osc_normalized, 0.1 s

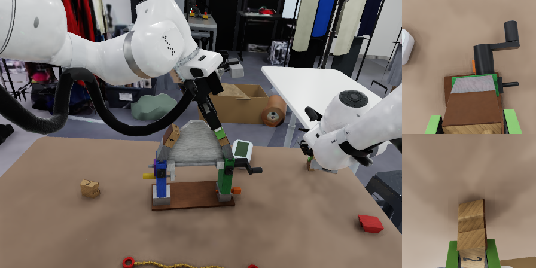R 722 -427 49, 49 -11 -87, 23 97 0, 23. L 545 -54 240, 7 -47 -88, -99 -14 0, 53. Camera -115 16 593, 87 -3 -49, -1 -100 6

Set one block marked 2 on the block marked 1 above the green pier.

[0.001, 0.004, 0.093, 0.005, -0.002, -0.005, 1.00, -0.005, 0.048, 0.075, 0.000, 0.000, 0.000, -0.21]
